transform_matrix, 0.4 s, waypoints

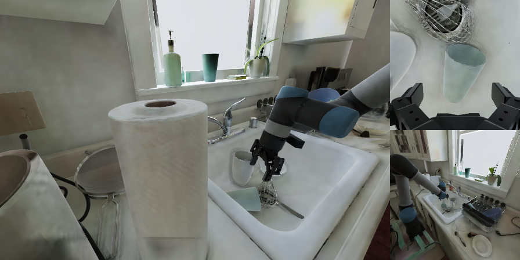R 467 155 161, 13 20 -97, -89 45 -3, 85. Camera 210 612 521, 76 -53 -38, -58 -82 -2
matrix: -0.427 -0.895 0.131 0.467 -0.873 0.446 0.197 0.155 -0.234 -0.030 -0.972 0.161; gripper: 0.085

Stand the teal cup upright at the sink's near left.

matrix: -0.612 -0.772 0.173 0.477 -0.739 0.636 0.222 0.191 -0.281 0.008 -0.960 0.073
